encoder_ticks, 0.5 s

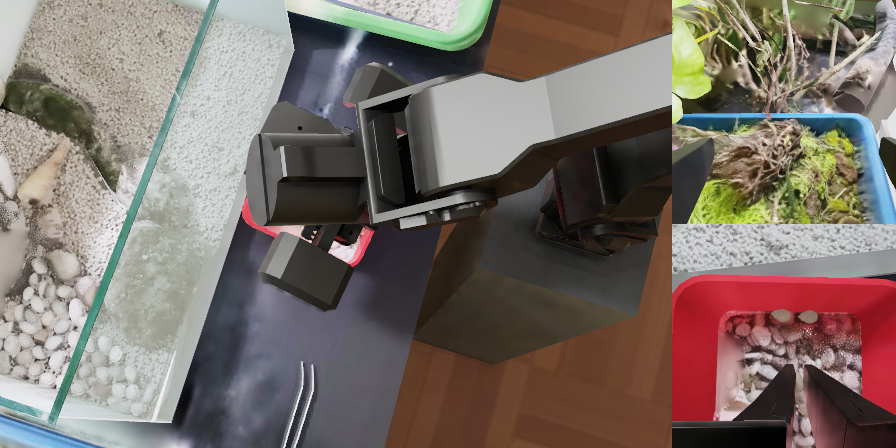R joints 24 65 28 -31 13 29, 222 -172 38, 42 -6 -91, -13 -99 1, 4. L joints 0 69 74 -43 0 0, 352 228 299, 79 -1 -61, 0 -100 1, 86. Camera 148 -2 762, 6 -20 -98, -95 -30 0
2321,2789,2365,1692,2195,2379,4,2042,2830,2887,1561,2052,2043,86

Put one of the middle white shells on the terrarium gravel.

2332,2702,2506,1482,2203,2373,2,2042,2830,2887,1561,2052,2043,86
